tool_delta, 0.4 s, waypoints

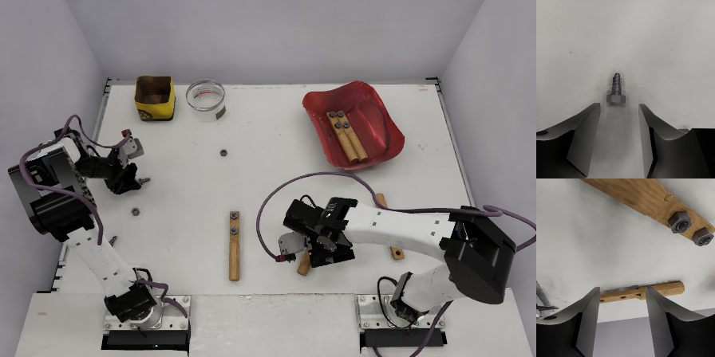R 188 898 317, 12 98 18, -20 -15 97, 48. L -378 937 522, 61 71 35, 50 -1 -86, 42. Camera 978, 0 87 49, 100 0 0

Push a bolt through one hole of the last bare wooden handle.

R451495510507504561501 L500500500500500500501
